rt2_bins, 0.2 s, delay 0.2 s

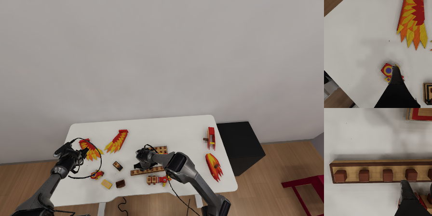R 273 27 58, -1 0 -100, 8 -100 0, 28. L 287 386 248, 31 31 -90, 73 -69 1, 43. Camera -61 -56 1073, 63 -4 -77, -8 -100 -1

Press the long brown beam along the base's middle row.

0 128 128 125 128 128 128 185 128 128 128 128 128 128 144
